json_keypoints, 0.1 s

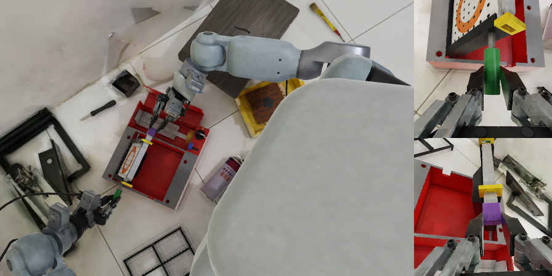R 377 -70 203, 16 83 -54, 88 13 46, 22. L 359 163 184, -9 -59 -80, -96 -16 23, 19. Camera 113 39 1200, 11 -17 -98, -85 -53 0
{"right": {"points": [357.5, -169.8, 267.0, 358.6, -73.2, 192.9, 395.3, -67.8, 212.3]}, "left": {"points": [370.4, 233.2, 280.6, 340.7, 159.7, 188.5, 377.9, 165.9, 179.7]}}

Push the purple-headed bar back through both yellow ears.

{"right": {"points": [357.1, -165.6, 267.2, 368.0, -67.5, 198.1, 385.5, -65.0, 207.4]}, "left": {"points": [370.4, 233.1, 280.5, 349.5, 161.1, 186.2, 368.7, 164.3, 181.7]}}
